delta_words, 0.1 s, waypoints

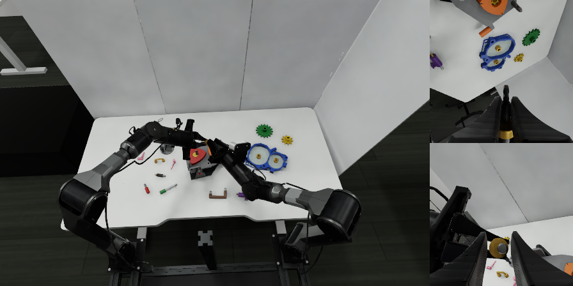R -20 685 461, -59 1 81, 69 54 49, 23. L -59 712 481, 72 65 26, 11 -48 87, 9. Camera 970, -2 83 56, 100 2 0

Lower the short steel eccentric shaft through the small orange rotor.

R left 1 down 4 away 2 tipright 1 close 4 L right 0 close 9
